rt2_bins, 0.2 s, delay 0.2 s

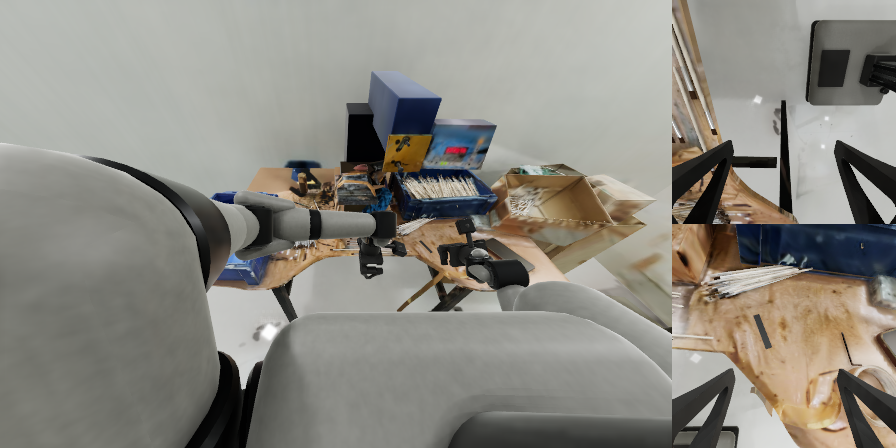R 455 -351 115, 76 -10 -64, 3 -98 19, 90. L 408 -49 85, -1 0 -100, -100 0 1, 89. Base. Camera 62 60 643, 70 -1 -72, 0 -100 0

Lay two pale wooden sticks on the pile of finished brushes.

0 128 128 128 128 128 128 2 128 128 128 128 128 128 3 135 125 128
